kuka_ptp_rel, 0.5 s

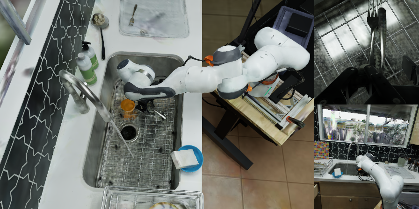R joints 2 71 -55 -82 67 94 8, 523 -317 56, -12 41 -91, 97 23 -2, 47. Camera 925 188 1346, -31 -34 -89, -74 67 0

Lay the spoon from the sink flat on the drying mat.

PTP_REL {A1 0.03, A2 0.11, A3 0.17, A4 -0.24, A5 0.20, A6 0.45, A7 -0.01}
GRIP(20.4)
